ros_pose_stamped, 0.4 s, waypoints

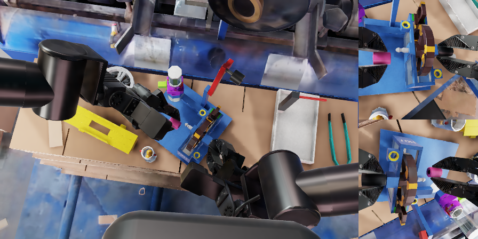R 285 -49 5, 62 22 -75, 76 -41 51, 21. L 337 74 -2, 3 -50 -86, -84 45 -29, 22. Camera 148 24 773, 25 4 -97, 16 -99 0
right_pose: {position: {x: 0.2846, y: -0.0495, z: 0.0050}, orientation: {x: 0.767, y: 0.535, z: 0.342, w: 0.094}}
right_gripper: {position: 0.0211}
left_pose: {position: {x: 0.3368, y: 0.0736, z: -0.0019}, orientation: {x: 0.468, y: -0.845, z: 0.235, w: 0.113}}
left_gripper: {position: 0.0220}

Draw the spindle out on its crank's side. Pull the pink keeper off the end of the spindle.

right_pose: {position: {x: 0.2855, y: -0.0501, z: 0.0056}, orientation: {x: 0.767, y: 0.535, z: 0.342, w: 0.094}}
right_gripper: {position: 0.0085}
left_pose: {position: {x: 0.3199, y: 0.0795, z: -0.0281}, orientation: {x: 0.499, y: -0.839, z: 0.109, w: 0.188}}
left_gripper: {position: 0.0085}
